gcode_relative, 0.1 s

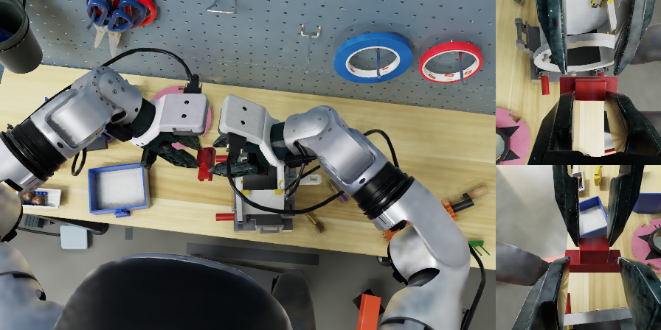R 256 46 195, -16 81 -56, 97 3 -23, 37. L 254 77 191, -17 -61 -78, -97 -4 24, 23. Camera 105 -19 811, 23 3 -97, 14 -99 0

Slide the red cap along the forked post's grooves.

T1 G91 G1 X-0.3 Y2.2 Z-1.8 A0.0 B0.0 C0.0 S38.1
T2 G91 G1 X0.0 Y0.0 Z0.0 A0.0 B0.0 C0.0 S0.0
